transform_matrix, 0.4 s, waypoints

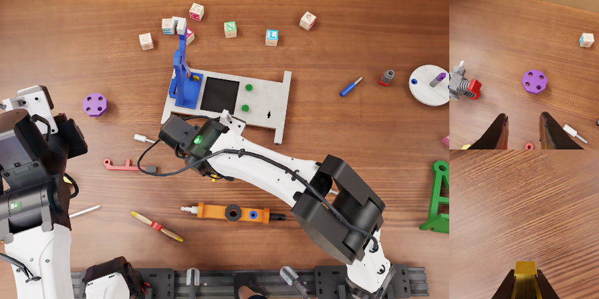R 271 46 47, 23 -12 -97, -41 -91 2, 14. L 296 345 243, 76 23 -61, 29 -96 1, 25. Camera 37 35 886, 30 0 -95, -1 -100 -1
right matrix: 0.883 -0.409 0.231 0.271 -0.391 -0.912 -0.123 0.046 0.261 0.019 -0.965 0.047; gripper: 0.014
left matrix: 0.580 0.291 0.761 0.296 0.184 -0.957 0.226 0.345 0.793 0.009 -0.609 0.243; gripper: 0.025

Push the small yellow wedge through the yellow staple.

right matrix: 0.915 -0.337 0.223 0.272 -0.322 -0.941 -0.101 0.048 0.244 0.021 -0.970 0.049; gripper: 0.000
left gripper: 0.026
